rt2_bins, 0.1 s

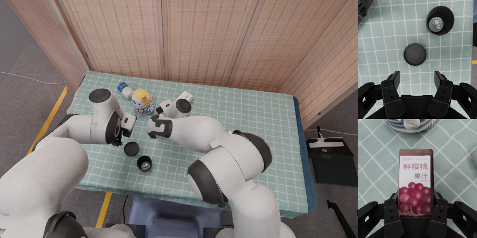R 570 75 48, 20 28 -94, 63 -77 -10, 47. L 427 260 192, 0 0 -100, -98 20 0, 58. Camera 63 7 1041, 48 -1 -88, 3 -100 2

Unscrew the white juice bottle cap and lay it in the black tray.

0 128 128 131 134 134 115 233 128 128 128 128 128 128 82
